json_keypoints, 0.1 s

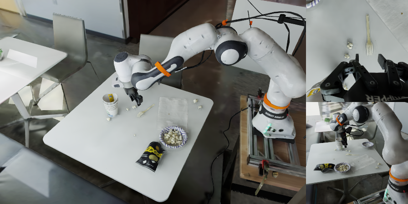R 719 96 107, -9 -23 -97, -88 48 -3, 52. Camera 315 995 997, 24 -70 -67, -95 -31 0
{"arm": {"points": [729.9, 123.3, 223.7, 750.6, 78.7, 108.5, 687.6, 113.4, 106.2]}}

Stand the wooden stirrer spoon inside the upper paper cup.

{"arm": {"points": [709.9, 120.2, 178.7, 729.1, 71.7, 64.8, 662.3, 98.8, 64.8]}}
